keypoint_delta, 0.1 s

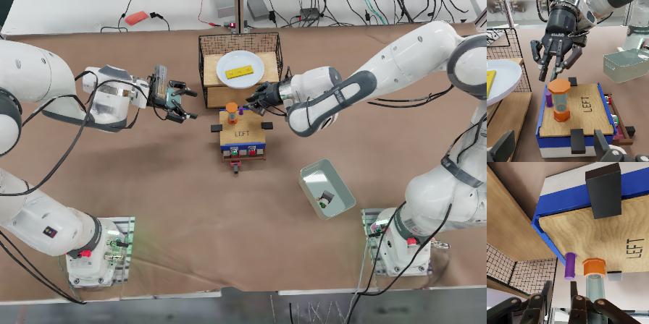R 11 891 631, -72 66 20, -23 4 -97, 22. L -169 852 591, 88 47 6, 6 3 -100, 83. Camera 1055, -1 91 40, 100 1 0

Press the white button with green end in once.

R514491488492495493521521505 L500500500499500504500501495
